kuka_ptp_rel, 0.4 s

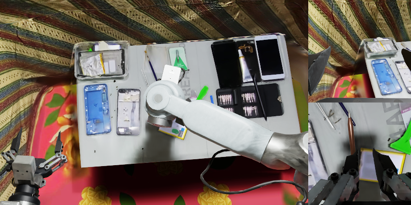R joints -5 61 -50 84 130 -13 73, 512 -108 56, 24 -7 -97, -31 -95 -1, 19. L joints 97 -74 -32 -128 -13 13 0, 420 218 250, 95 -12 -27, -14 -99 -2, 92. Camera 165 -41 1209, 30 -3 -95, -8 -100 0

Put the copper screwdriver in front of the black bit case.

R: PTP_REL {A1 0.34, A2 2.83, A3 -1.87, A4 -3.26, A5 -2.18, A6 -3.50, A7 -3.35}
R: GRIP(20.0)
